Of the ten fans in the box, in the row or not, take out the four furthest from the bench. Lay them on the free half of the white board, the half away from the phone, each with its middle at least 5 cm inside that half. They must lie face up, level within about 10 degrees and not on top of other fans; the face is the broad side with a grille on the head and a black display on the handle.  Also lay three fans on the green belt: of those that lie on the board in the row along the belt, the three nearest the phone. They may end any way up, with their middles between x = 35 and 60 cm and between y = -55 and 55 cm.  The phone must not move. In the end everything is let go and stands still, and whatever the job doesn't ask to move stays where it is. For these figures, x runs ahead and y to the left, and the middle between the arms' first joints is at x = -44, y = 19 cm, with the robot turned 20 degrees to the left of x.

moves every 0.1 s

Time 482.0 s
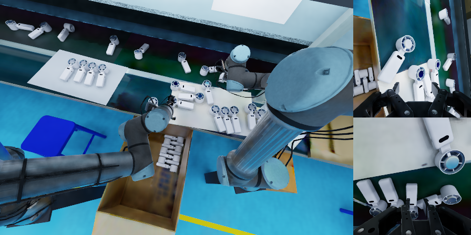C565 R588661408517587547406500535034 L500661343515578560530438573081

R470453440500524501500 L431449473476501497510
R470452440500529501500 L430449474476501497500
R470452440500531501500 L430449474476501497500
R470452440500533501500 L429450475476501497500
R470451440501533500500 L429450475476501497500
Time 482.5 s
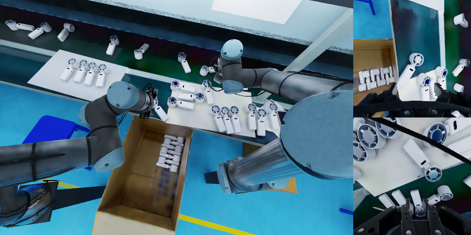C565 R579648390529587540420499560034 L479646335518590539529457586087

R470450440501533500500 L429450475476502497500
R470450440501533500500 L429450476476502497500
R471450440501533500500 L429450476476502497500
R471450440501533501500 L428450476476501497500
R470450440501533501500 L429449477477501497500
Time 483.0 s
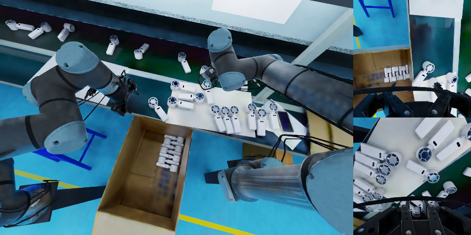C565 R570633372540587528445499584034 L458632328521597515530479593087

R470450440501533501500 L429448477477501497500
R470450439501533500500 L429448477477501497500
R478462454501525500500 L446460483482501497500
R485473468501517500500 L463472488488501498500
R492484481501510500500 L479483493493500498500
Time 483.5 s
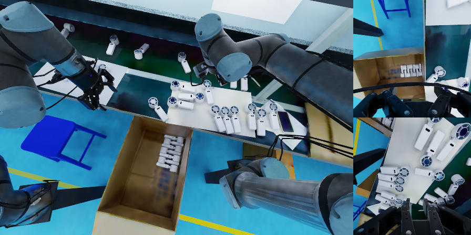C565 R562621357546587516472498596034 L440619322524597494530498595087

R496491490501505500500 L489491497497500499500
R498495495 L495495499
R499497498 L497497500
R500498499 L499498500
hold
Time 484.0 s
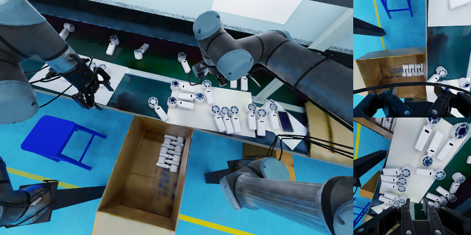C565 R561620355546587515475497597034 L438617322525597492530500595087

hold
hold
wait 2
R497504500
R486512499500501501500
R470525496500503502500
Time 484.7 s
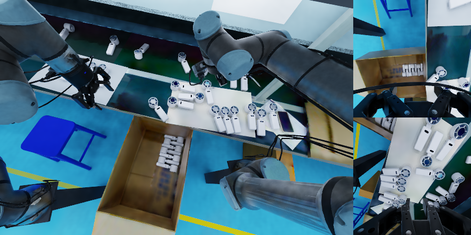C565 R560620355546587515475497597034 L438617322525597493530500595087

R450541491499505504500
R430558484499507506500
R413573474499509507500
R399587461499512507500
R419570466499510505500
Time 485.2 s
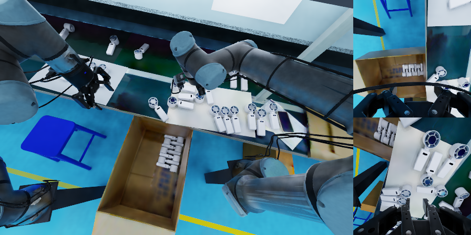C565 R540637350542590511482496598034 L438617322525597493530500595087

R414579453499511504500
R411588438498512504500
R429571447498510503500
R424583431498512502500
R425592416498514500500
